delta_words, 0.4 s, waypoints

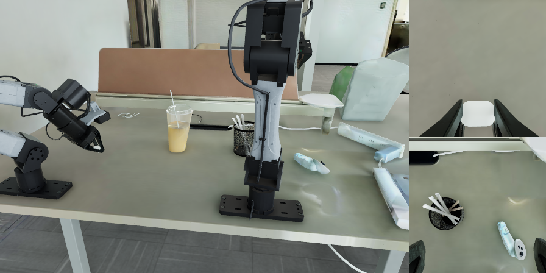R 222 144 858, 7 86 50, 99 -1 -13, 98. L -342 395 824, 36 81 45, 78 0 -63, 29. Camera 454, 0 40 92, 100 0 0

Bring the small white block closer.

R right 0 L right 108 up 6 near 13 tipaway 3 ccw 3 tipright 2 close 3
